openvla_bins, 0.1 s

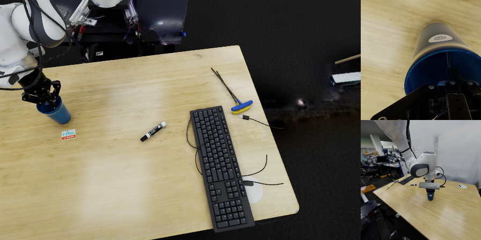R -455 -55 828, 10 60 80, 90 -40 18, 2. Camera 820, 1 -45 -89

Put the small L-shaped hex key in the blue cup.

128 129 130 128 128 128 0
